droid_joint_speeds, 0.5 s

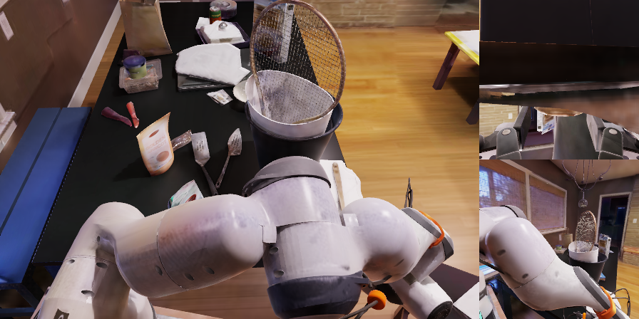R joints -86 54 20 -99 58 119 40, 412 -469 28, 81 42 -41, -44 90 5, 57. Camera -227 -269 903, 69 13 -71, 19 -98 0

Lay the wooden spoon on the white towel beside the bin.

[-0.02, -0.45, 0.00, -0.34, -0.08, 0.11, -0.09, 0.39]
